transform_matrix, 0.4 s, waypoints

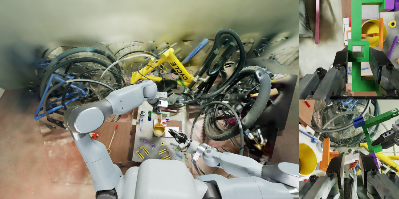R 326 -81 245, 57 80 -17, 37 -7 93, 22. L 449 -2 276, -2 -23 -97, -100 4 1, 26. Camera 79 34 1187, 46 3 -89, 5 -100 -1
right matrix: -0.736 0.367 0.569 0.326 0.590 -0.065 0.805 -0.081 0.333 0.928 -0.168 0.245; gripper: 0.022
left matrix: -0.037 -0.999 -0.024 0.449 -0.973 0.042 -0.227 -0.002 0.228 0.015 -0.974 0.276; gripper: 0.026

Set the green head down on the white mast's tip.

right gripper: 0.024
left matrix: -0.015 -1.000 -0.006 0.452 -0.977 0.016 -0.212 -0.015 0.212 0.002 -0.977 0.275; gripper: 0.000
